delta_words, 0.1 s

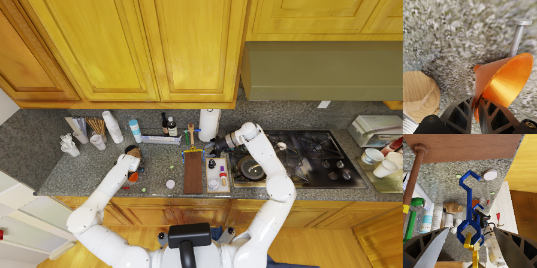R 15 833 622, -80 59 4, -7 -2 -100, 52. L -487 1037 626, -31 88 36, -26 29 -92, 3. Camera 1111, -1 74 68, 100 1 0

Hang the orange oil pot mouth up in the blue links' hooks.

R right 25 up 16 tipaway 0 close 1 L right 1 up 34 near 1 cw 1 tipleft 1 close 3
